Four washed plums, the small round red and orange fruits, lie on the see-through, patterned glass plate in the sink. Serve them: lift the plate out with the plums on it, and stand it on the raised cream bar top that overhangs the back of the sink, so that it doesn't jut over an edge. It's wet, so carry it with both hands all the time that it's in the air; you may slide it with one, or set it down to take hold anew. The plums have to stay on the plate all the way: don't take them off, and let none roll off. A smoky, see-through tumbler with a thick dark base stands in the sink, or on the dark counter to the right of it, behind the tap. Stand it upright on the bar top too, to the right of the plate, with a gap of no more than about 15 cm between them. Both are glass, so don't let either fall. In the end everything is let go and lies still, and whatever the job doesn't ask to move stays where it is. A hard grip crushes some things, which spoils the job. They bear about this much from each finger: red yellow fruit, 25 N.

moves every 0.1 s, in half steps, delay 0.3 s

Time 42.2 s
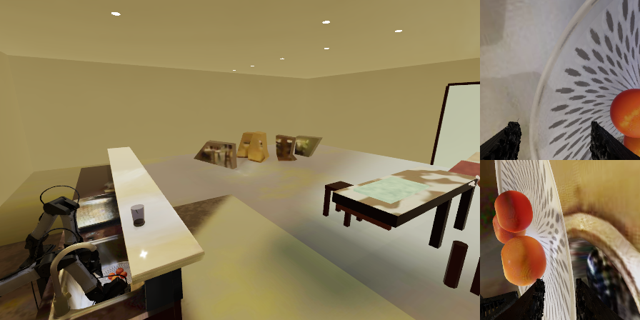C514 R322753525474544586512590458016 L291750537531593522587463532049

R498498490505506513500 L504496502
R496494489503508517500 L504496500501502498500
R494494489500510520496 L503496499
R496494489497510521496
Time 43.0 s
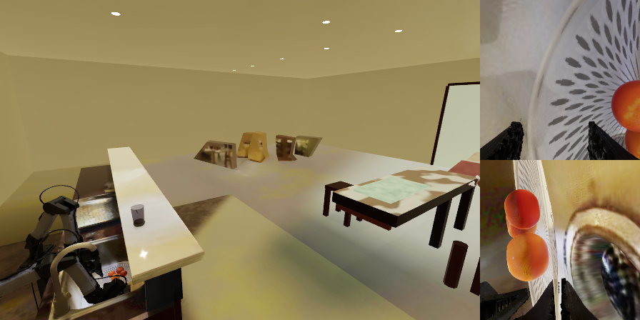C514 R322751526472536589505593464005 L292750538532592522587462532046

R500500489498504505496
R500500489498504505496
R500500489498504505496
R500500489498504505496
R500500489498504505496
R500498491
R501498494
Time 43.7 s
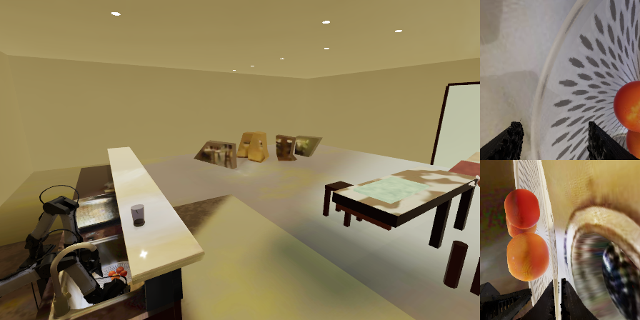C514 R321751526472536589503593464005 L292750538532592522587462532046

R502496496
R501496498
hold
hold
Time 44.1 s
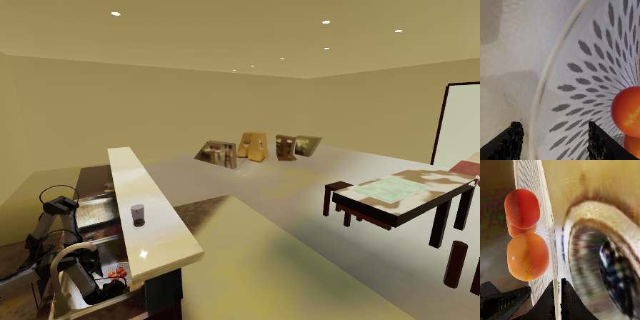C514 R321751525472535589502593464005 L292750538532592522587462532046

hold
hold
R504498502
R504496502
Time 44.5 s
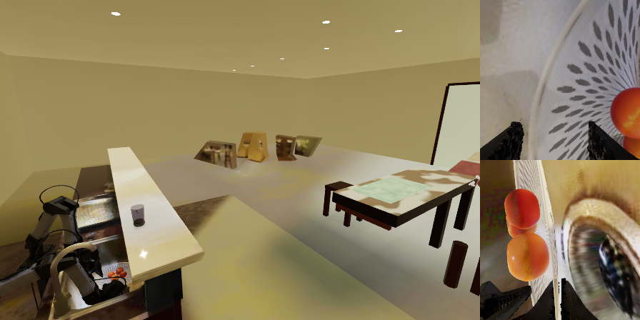C514 R321751525472535589501593463005 L292750538532592522587462532046

R504496502
R504496502
R504496502
R504498502
R504498502
R504498502
R505498502
R504498502
